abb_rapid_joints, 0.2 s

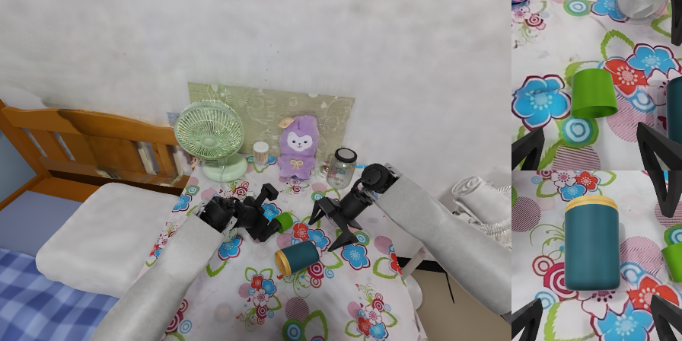R joints -37 -38 43 85 0 -5 89, 562 -124 89, -26 59 -76, 91 40 0, 89. L joints 20 24 -31 -97 6 48 37, 620 18 77, 42 -61 -67, -83 -56 0, 76. Torso joints -380. Base. Camera 158 60 683, 75 0 -66, 0 -100 1
T_ROB_R: MoveAbsJ [-37.0,-38.3,42.6,85.3,-0.2,-5.4,89.1], vmax, fine, tool0;
T_ROB_R: g_MoveTo 89.0;
T_ROB_L: MoveAbsJ [20.1,24.1,-30.6,-97.2,5.9,48.5,37.4], vmax, fine, tool0;
T_ROB_L: g_MoveTo 75.6;
Set_torso [-380.0];
Set_base [0.0,0.0,0.0];

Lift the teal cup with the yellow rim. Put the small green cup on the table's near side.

T_ROB_R: MoveAbsJ [-36.9,-38.3,42.6,85.3,-0.2,-5.4,89.2], vmax, fine, tool0;
T_ROB_L: MoveAbsJ [20.1,24.1,-30.6,-97.2,6.1,48.5,37.3], vmax, fine, tool0;
T_ROB_L: g_MoveTo 76.8;
